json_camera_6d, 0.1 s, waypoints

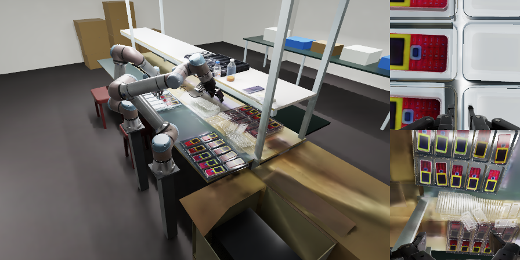R 140 -191 1391, 44 59 67, -54 -42 73, 88. L -384 -333 2346, 0 84 55, -87 27 -42, 20. Camera 1048, 0 -83 -55
{"right": {"position": [0.140, -0.191, 1.391], "rotation": [-0.714, 0.686, -0.140, -0.545, -0.419, 0.727], "gripper": 0.088}, "left": {"position": [-0.384, -0.333, 2.346], "rotation": [0.497, 0.474, -0.727, -0.868, 0.271, -0.416], "gripper": 0.020}}

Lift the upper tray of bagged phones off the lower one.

{"right": {"position": [0.140, -0.191, 1.391], "rotation": [-0.714, 0.686, -0.140, -0.545, -0.419, 0.727], "gripper": 0.088}, "left": {"position": [-0.384, -0.335, 2.343], "rotation": [0.498, 0.474, -0.726, -0.867, 0.274, -0.416], "gripper": 0.020}}
